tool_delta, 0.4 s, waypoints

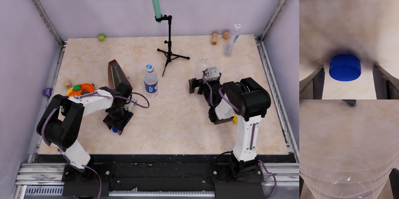R 205 895 608, -23 10 97, 97 0 24, 87. L -196 939 368, -1 100 -1, 86 0 -51, 49. Camera 952, -4 87 48, 100 4 0

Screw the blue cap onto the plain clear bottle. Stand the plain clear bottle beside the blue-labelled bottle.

R506499507500503500501 L498499502500500500501
